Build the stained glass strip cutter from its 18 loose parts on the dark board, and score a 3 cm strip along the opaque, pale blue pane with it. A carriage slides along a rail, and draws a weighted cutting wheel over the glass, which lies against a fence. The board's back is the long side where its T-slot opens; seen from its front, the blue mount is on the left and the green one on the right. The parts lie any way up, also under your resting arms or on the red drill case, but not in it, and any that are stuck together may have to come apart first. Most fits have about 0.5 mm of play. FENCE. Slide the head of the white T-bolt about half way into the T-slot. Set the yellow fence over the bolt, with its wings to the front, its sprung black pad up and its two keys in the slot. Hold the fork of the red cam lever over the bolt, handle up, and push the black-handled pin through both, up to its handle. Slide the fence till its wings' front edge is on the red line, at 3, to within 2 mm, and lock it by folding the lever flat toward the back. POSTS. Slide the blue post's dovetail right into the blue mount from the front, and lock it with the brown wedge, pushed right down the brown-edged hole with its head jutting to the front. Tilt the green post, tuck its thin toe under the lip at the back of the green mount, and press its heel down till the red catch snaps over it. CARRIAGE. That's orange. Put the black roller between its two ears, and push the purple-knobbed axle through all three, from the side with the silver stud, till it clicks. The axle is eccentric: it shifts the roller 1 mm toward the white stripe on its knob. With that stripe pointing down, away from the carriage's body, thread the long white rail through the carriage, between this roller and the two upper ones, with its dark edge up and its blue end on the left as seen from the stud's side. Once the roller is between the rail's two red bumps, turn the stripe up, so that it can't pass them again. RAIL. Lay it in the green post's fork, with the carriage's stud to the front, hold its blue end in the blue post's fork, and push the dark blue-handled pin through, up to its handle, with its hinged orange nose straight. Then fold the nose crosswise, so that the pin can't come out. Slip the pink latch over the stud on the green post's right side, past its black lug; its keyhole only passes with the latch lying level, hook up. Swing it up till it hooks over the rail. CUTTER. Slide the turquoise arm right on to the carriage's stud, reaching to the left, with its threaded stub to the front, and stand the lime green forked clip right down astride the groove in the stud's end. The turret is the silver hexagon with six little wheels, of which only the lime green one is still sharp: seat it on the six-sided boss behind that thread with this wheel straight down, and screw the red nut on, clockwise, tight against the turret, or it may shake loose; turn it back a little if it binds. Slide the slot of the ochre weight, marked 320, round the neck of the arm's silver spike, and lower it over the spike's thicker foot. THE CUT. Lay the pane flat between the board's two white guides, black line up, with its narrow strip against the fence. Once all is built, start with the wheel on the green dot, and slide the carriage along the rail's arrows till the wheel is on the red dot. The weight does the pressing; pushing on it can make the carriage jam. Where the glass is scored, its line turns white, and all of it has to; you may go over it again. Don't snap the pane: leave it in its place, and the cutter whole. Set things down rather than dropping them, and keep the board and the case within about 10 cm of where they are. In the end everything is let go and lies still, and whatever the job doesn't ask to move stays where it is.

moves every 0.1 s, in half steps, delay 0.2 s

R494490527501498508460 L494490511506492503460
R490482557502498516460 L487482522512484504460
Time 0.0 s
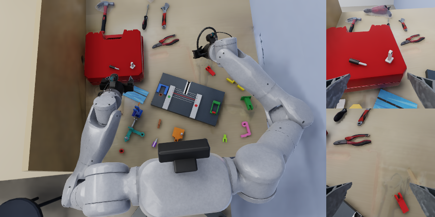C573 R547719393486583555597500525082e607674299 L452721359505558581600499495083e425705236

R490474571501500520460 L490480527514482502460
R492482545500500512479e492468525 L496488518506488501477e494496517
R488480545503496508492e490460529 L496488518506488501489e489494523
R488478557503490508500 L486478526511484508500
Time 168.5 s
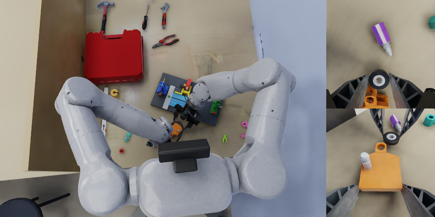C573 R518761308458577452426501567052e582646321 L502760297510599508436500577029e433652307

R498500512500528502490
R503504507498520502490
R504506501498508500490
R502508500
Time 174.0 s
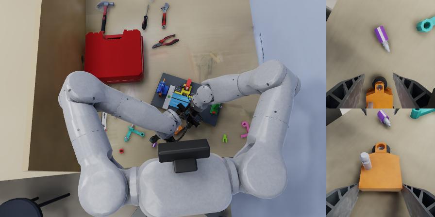C573 R518763310451577459437501578052e586647320 L502752296500600499436500577039e437646309

L502500502
hold
hold
hold
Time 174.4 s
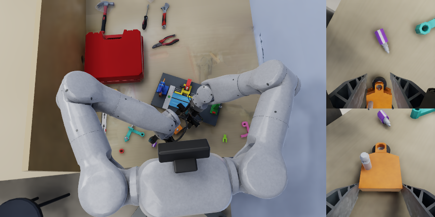C573 R518763310451577459437501578052e586647320 L501751296500600499436501576033e436645309

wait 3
L499502492e502496500
L497506475494492499500e514484504
L490510454490484499500e525468508
L481512449492476501500e537456511
L469516451493470503500e545448510
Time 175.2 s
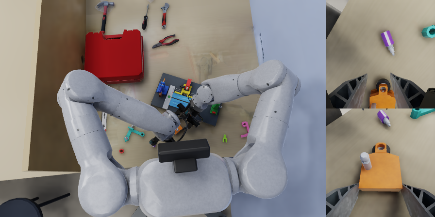C573 R518763310451577459437501578052e586647320 L502752292502600497432503573033e438643310

L458516468497468504500e548444507
L447512487503468507500e546444502
L443508504509470507500e544450500
L450506513511478508500e537460497
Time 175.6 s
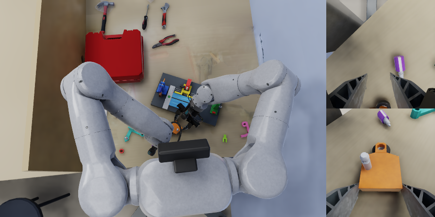C573 R518763310451577459437501578052e586647320 L497754284503600494416506554032e446633311

L464502513507488505500e523474497
L483500506e508488499
L492500501
L496500497
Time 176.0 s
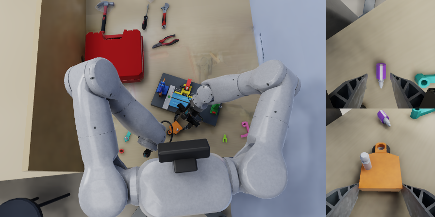C573 R518763310451577459437501578052e586647320 L489755287500600500409500542032e453626311

L496500497
hold
hold
hold
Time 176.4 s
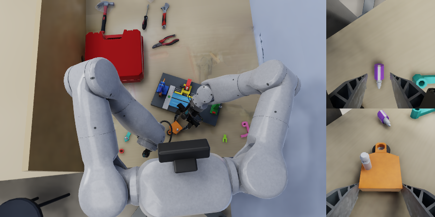C573 R518763310451577459437501578052e586647320 L489755286500600500409500542032e453626311

hold
L500514500
L502524500
L500526498
L500514498
L500512500
L502514500
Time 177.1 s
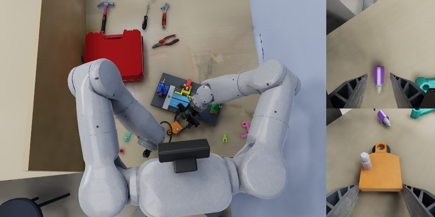C573 R518763310451577459437501578052e586647320 L489759287500600500409500542032e454629312

L500516500
L500516500
L500514500
L500512498
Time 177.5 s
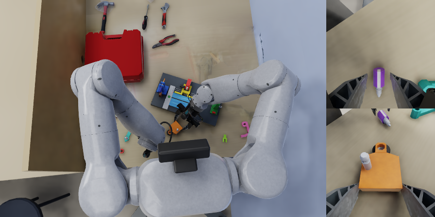C573 R518763310451577459437501578052e586647320 L489761287500600500409500542032e455631312

L500508498500502500467
L500504500500502500467
L500502500500500500481
L500500500500500500484
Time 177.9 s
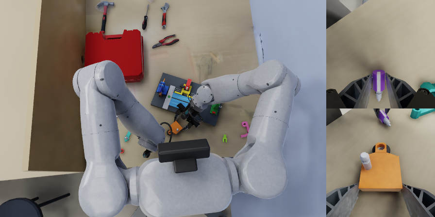C573 R518763310451577459437501578052e586647320 L489763287500600500410500543016e455633313

L500500500500500500484
L500500500500500500484
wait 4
L500478526
L501456553500504500490
L505466577
L504486583504502499490
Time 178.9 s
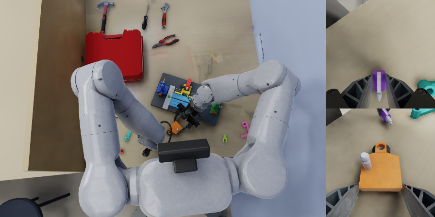C573 R518763310451577459437501578052e586647320 L488761289500600499410500544016e454630312

L504496575502502498490
L501498549
L501506538502502500490
L499510534
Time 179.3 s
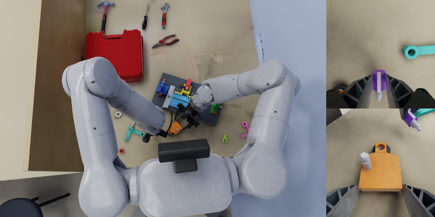C573 R518763310451577459437501578052e586647320 L489758303501600500411501546016e452624310

L501512535
L500510526
L501508520500502500490
L500508516
